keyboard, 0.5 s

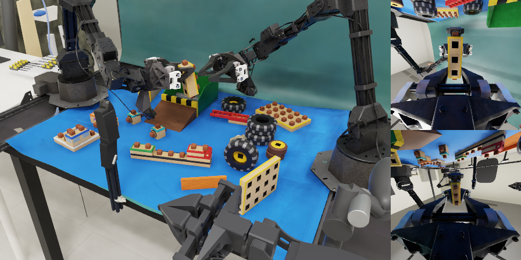R 33 365 926, -84 21 -51, 51 -6 -86, 48. L -22 330 892, 86 6 51, -51 3 86, 31. Camera 546, 0 51 86, 100 0 0

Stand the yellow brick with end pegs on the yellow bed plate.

R> a1 L> x31
